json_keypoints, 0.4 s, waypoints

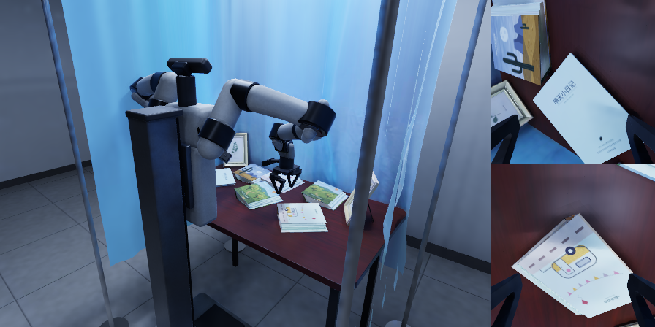R 302 -187 124, -2 1 -100, 100 -2 -2, 89. L 304 182 135, 58 1 -82, -82 0 -58, 89. Camera -636 -760 626, 72 60 -34, 64 -77 0
{"right": {"points": [303.9, -187.5, 243.6, 247.1, -185.8, 124.6, 356.4, -187.7, 122.6]}, "left": {"points": [235.1, 180.6, 233.1, 259.5, 181.4, 103.5, 348.8, 181.8, 166.4]}}

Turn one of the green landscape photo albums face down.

{"right": {"points": [301.0, -184.3, 238.5, 268.1, -179.8, 117.0, 343.5, -167.6, 121.1]}, "left": {"points": [262.3, 175.3, 233.5, 286.1, 163.3, 110.6, 352.4, 168.4, 146.1]}}
